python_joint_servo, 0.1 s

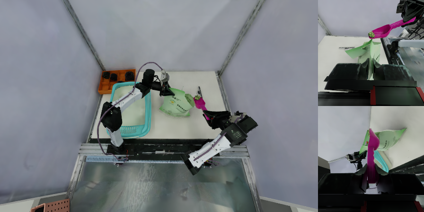R joints -58 38 72 -95 -58 32, 145 -248 332, 86 23 -46, -44 -12 -89, 20. L joints -32 105 87 -1 65 10, 322 -75 280, -14 -98 -14, -98 12 13, 11. Camera -162 -7 970, 49 3 -87, 2 -100 -3
right.servo_j([-1.013, 0.663, 1.253, -1.658, -1.017, 0.565])
right.gripper.move(0.020)
left.servo_j([-0.566, 1.839, 1.525, -0.016, 1.128, 0.167])
left.gripper.move(0.011)

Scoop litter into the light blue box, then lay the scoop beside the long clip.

right.servo_j([-1.015, 0.661, 1.272, -1.665, -1.117, 0.545])
right.gripper.move(0.000)
left.servo_j([-0.559, 1.829, 1.509, -0.024, 1.124, 0.189])
left.gripper.move(0.000)
